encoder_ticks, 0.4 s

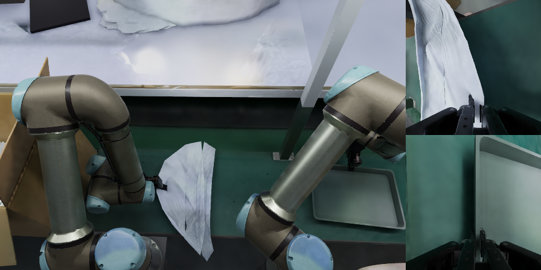R joints 48 -42 101 -135 -112 -125, 430 -581 44, -43 -12 -90, -90 8 42, 7. L joints 96 -41 147 -194 -133 5, 303 220 68, 3 -68 -74, -3 74 -68, 9. Camera -111 -10 1167, 52 6 -85, 5 -100 -4
2593,1567,3199,515,775,622,7,3135,1577,3725,-158,532,2101,9

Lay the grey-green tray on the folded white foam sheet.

2481,1541,3152,667,852,864,0,3135,1577,3725,-158,532,2101,0
